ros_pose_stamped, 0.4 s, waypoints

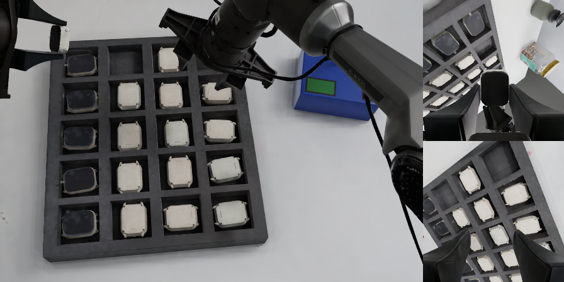R 369 -19 136, 14 27 -95, -38 -87 -30, 52. L 391 187 177, 38 -62 -68, 81 -13 57, 37. Camera -10 0 724, 41 -5 -91, -1 -100 5
right_pose: {position: {x: 0.3694, y: -0.0194, z: 0.1363}, orientation: {x: -0.967, y: 0.201, z: -0.039, w: 0.149}}
right_gripper: {position: 0.0521}
left_pose: {position: {x: 0.3905, y: 0.1870, z: 0.1770}, orientation: {x: 0.753, y: 0.524, z: -0.024, w: 0.397}}
left_gripper: {position: 0.0370}

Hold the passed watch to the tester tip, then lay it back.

right_pose: {position: {x: 0.3333, y: -0.0765, z: 0.2148}, orientation: {x: -0.820, y: 0.407, z: 0.115, w: 0.385}}
right_gripper: {position: 0.0528}
left_pose: {position: {x: 0.3775, y: 0.0517, z: 0.2117}, orientation: {x: 0.716, y: 0.468, z: -0.128, w: 0.502}}
left_gripper: {position: 0.0262}
